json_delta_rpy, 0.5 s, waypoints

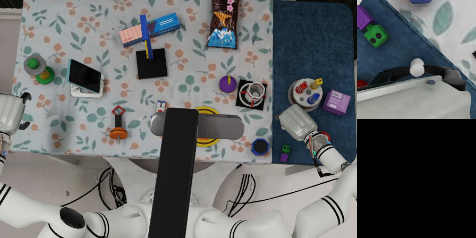R 348 -363 18, 1 0 -100, 74 68 0, 14, tips -4 83 127, -2 122 133, -12 91 82, -30 90 78, -49 95 76. L 324 443 185, 23 -29 -93, 96 -6 26, 64, tips 16 56 135, 17 137 142, 22 87 83, 39 88 76, 57 95 71. Camera 70 -19 1449, 20 1 -98, 5 -100 0

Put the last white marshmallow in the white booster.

{"right": {"position": {"x": 51.2, "y": 51.9, "z": 87.5}, "rotation": {"roll": -0.2, "pitch": -0.2, "yaw": 0.1}, "grip": 0.13}, "left": {"position": {"x": 0.0, "y": -0.2, "z": 0.1}, "rotation": {"roll": 0.0, "pitch": 0.1, "yaw": 0.1}, "grip": 0.65, "thumb": {"thumb_x": 0.0, "thumb_y": 0.2, "thumb_z": 0.0}, "index": {"index_x": 0.1, "index_y": -0.9, "index_z": -0.1}, "middle": {"middle_x": 0.0, "middle_y": 0.0, "middle_z": -0.1}}}
